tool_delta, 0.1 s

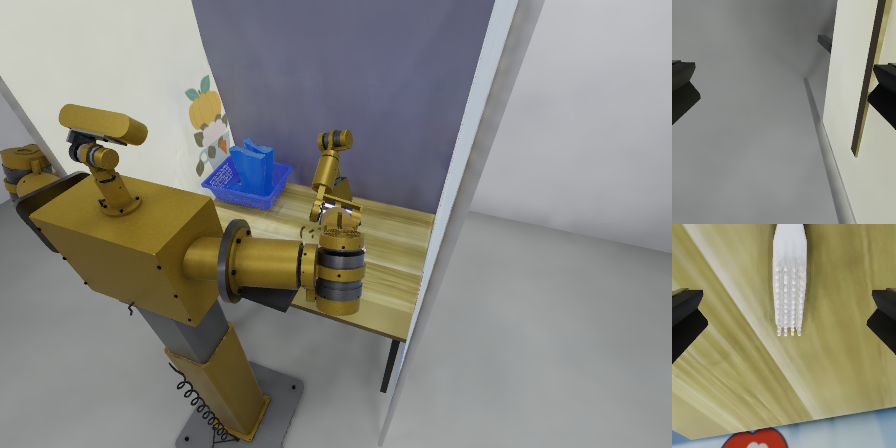R 55 926 918, 26 94 -22, 66 0 75, 90. L -763 830 1047, -1 100 -2, 94 0 -33, 91. Camera 995, 0 69 72, 100 0 0

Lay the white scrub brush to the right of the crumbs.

R498503500500500501501 L500500500
